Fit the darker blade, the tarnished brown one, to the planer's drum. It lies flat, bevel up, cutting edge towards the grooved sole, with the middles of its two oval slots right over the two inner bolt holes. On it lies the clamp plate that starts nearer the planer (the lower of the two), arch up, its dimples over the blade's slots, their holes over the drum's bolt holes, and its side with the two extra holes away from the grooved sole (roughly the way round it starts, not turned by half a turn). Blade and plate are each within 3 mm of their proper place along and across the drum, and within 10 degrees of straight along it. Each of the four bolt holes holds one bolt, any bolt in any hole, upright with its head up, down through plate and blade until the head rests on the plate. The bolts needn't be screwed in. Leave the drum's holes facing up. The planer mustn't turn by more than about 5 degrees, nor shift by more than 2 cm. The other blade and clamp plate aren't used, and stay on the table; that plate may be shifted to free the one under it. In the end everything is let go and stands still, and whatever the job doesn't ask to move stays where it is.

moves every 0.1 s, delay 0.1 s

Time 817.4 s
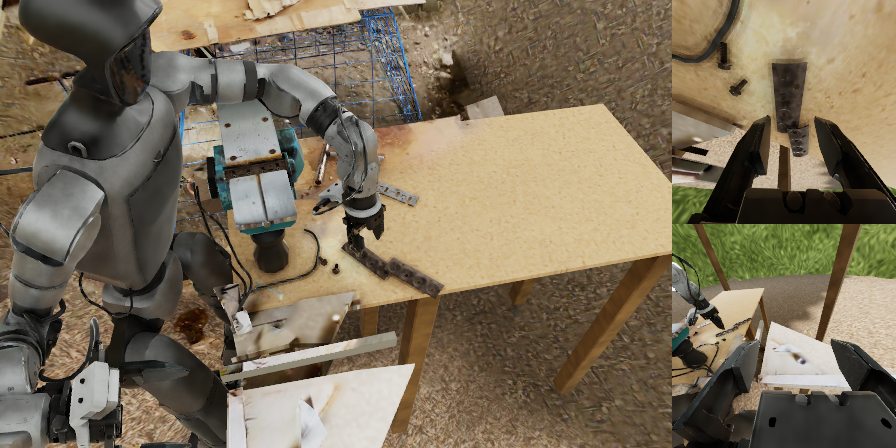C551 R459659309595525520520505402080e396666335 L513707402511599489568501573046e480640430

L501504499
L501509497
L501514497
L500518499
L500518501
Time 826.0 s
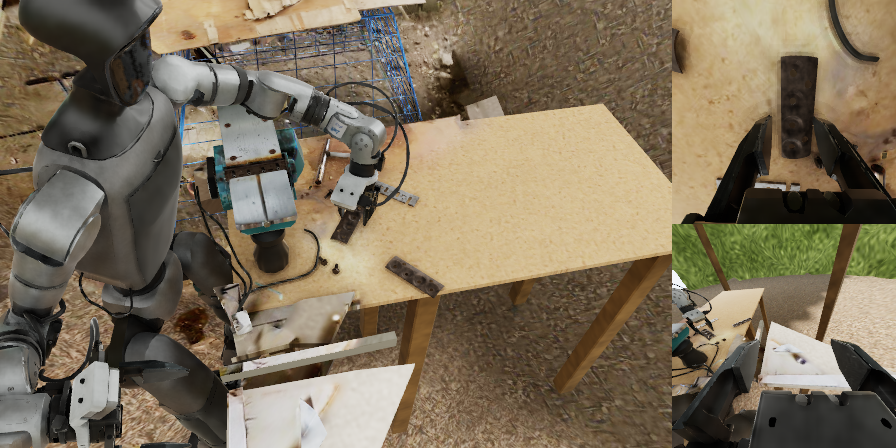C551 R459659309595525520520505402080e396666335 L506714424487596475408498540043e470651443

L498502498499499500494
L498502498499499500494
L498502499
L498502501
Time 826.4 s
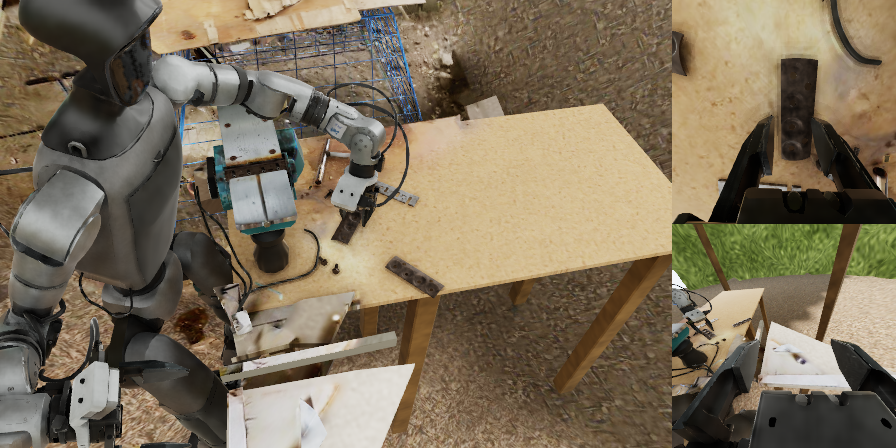C551 R459659309595525520520505402080e396666335 L507714423488596474408500539038e470651443

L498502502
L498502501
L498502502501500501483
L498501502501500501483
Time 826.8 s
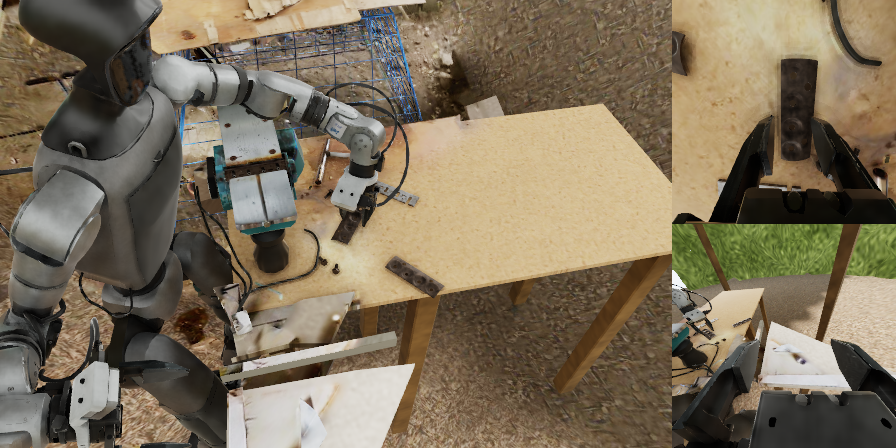C551 R459659309595525520520505402080e396666335 L507714423489596473408500539031e470651443

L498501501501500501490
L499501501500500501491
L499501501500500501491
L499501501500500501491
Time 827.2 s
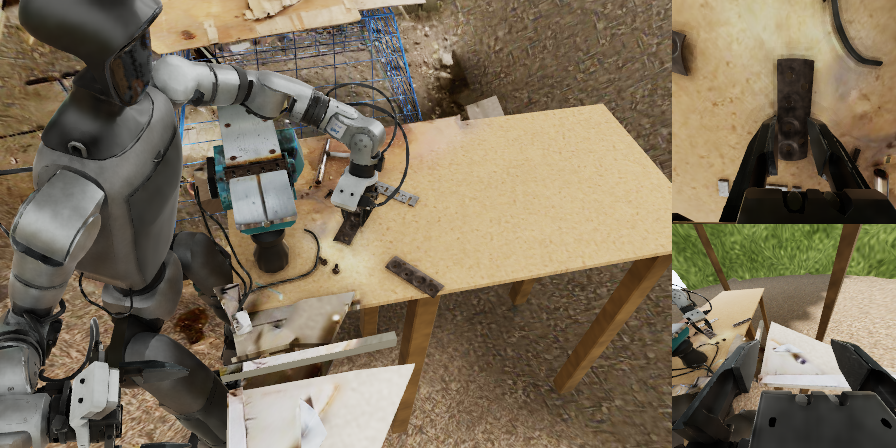C551 R459659309595525520520505402080e396666335 L507714423488595473408500539030e470651443

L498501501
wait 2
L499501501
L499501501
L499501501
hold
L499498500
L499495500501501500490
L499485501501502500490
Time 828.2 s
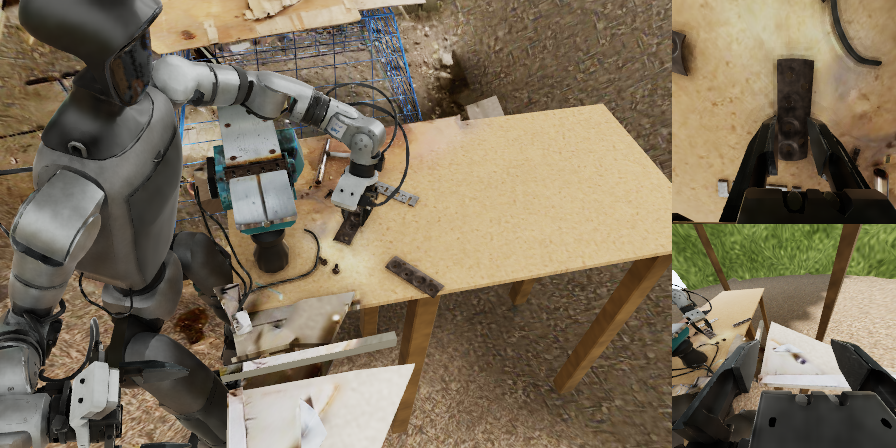C551 R459659309595525520520505402080e396666335 L506714423487596473408498539030e470650444

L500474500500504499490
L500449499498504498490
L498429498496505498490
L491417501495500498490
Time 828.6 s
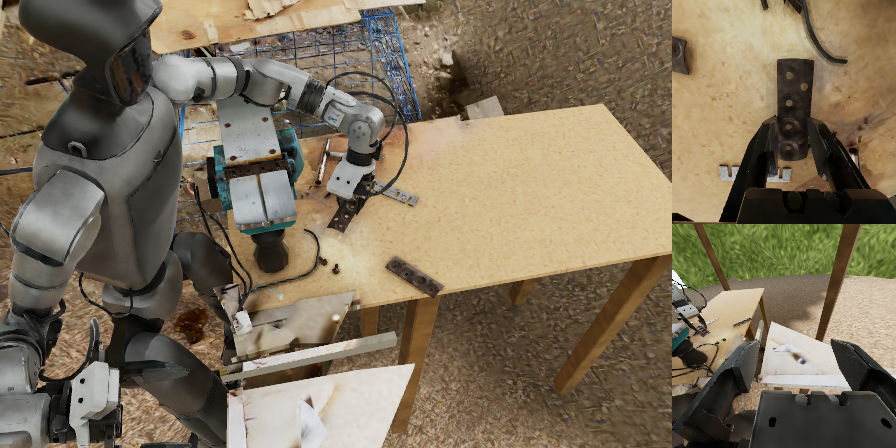C551 R459659309595525520520505402080e396666335 L504702427485596477409495541030e466644450

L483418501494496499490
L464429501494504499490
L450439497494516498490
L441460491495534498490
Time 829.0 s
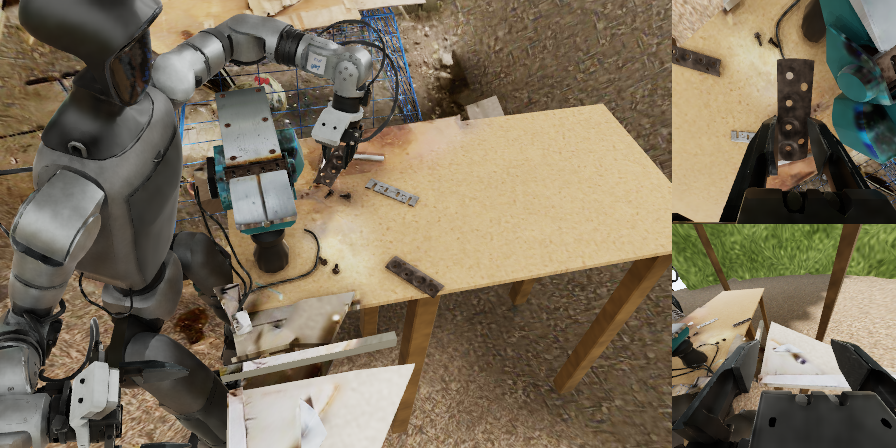C551 R459659309595525520520505402080e396666335 L495680431484595474409495541030e459632459

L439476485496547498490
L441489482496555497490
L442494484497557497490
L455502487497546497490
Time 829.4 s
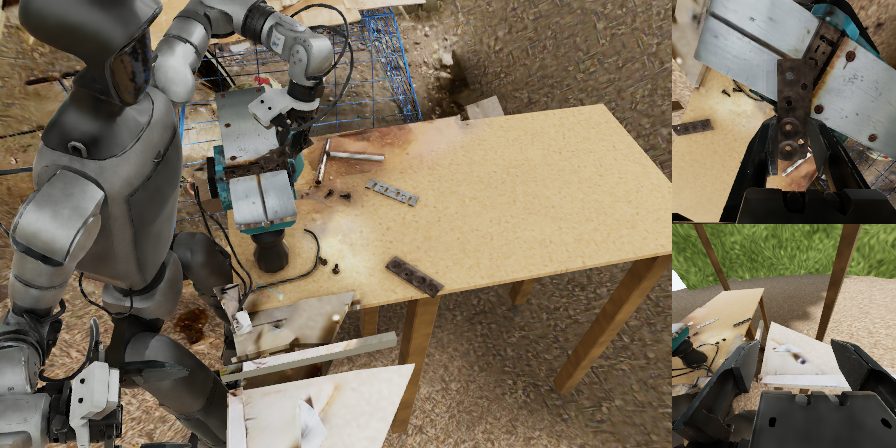C551 R459659309595525520520505402080e396666335 L471672427470594485447497585030e450622463

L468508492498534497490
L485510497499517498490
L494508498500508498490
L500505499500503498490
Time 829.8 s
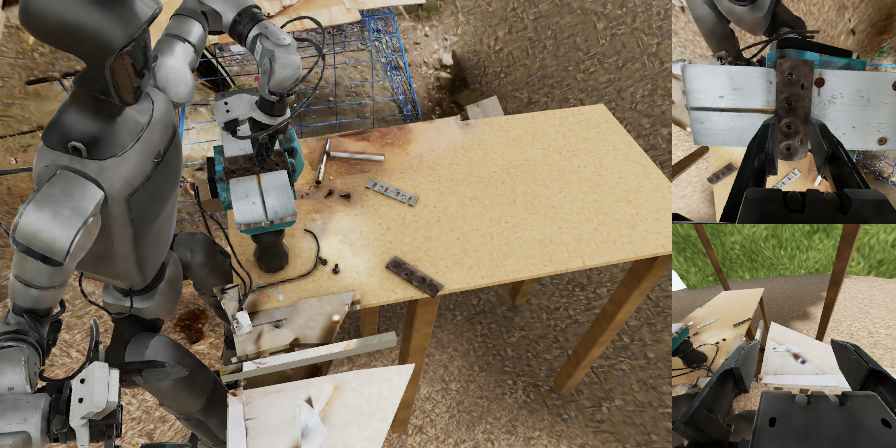C551 R459659309595525520520505402080e396666335 L463675425468595492473499596030e449621463

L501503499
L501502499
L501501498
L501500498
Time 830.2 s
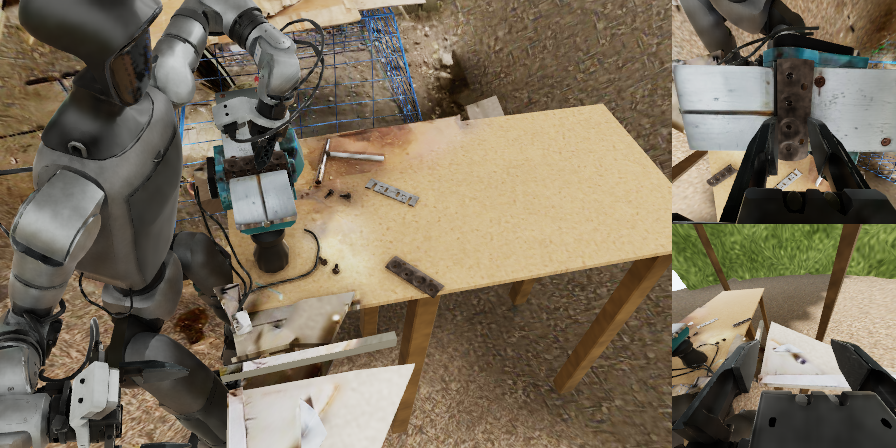C551 R459659309595525520520505402080e396666335 L463676425469595493474498597030e449622463

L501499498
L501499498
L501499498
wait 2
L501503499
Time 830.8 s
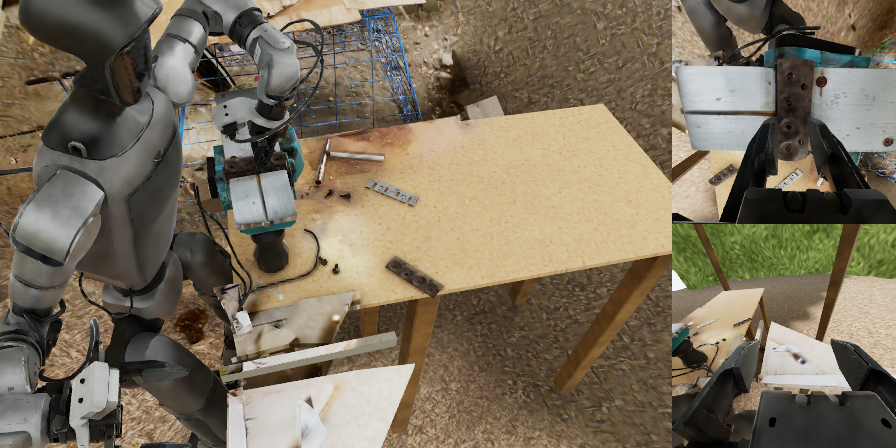C551 R459659309595525520520505402080e396666335 L463676425469595493474499597030e449622463

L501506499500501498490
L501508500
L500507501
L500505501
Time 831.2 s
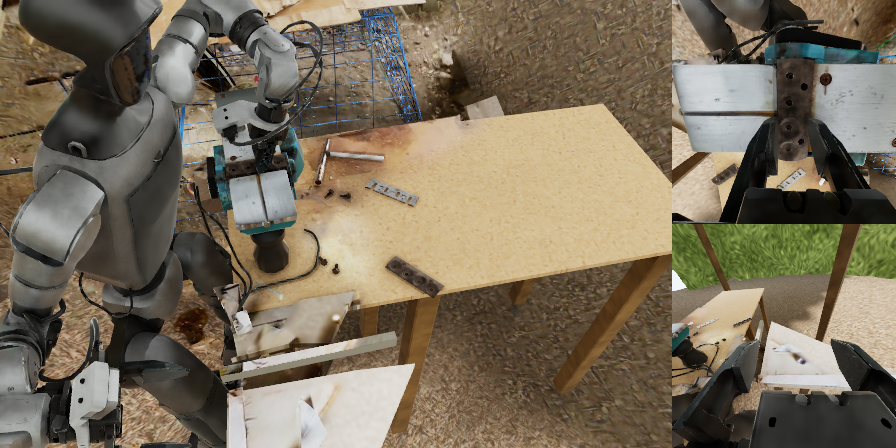C551 R459659309595525520520505402080e396666335 L464678425471596493476500597030e449623463

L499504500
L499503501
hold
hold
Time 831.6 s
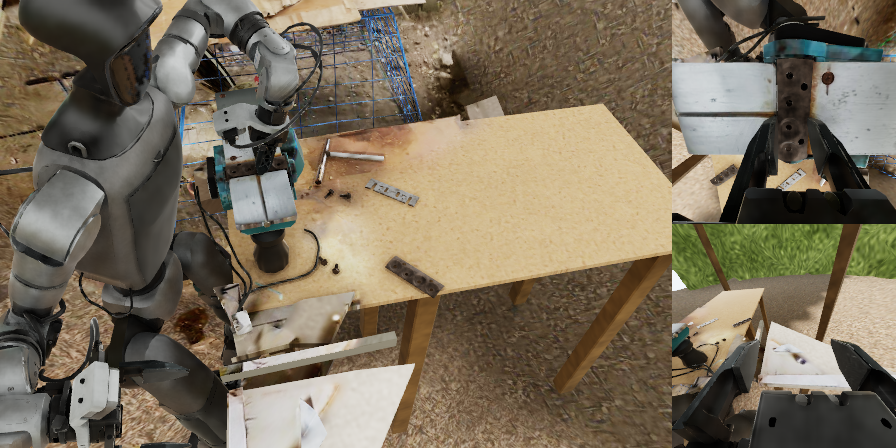C551 R459659309595525520520505402080e396666335 L464678425472596493476500597030e449623463

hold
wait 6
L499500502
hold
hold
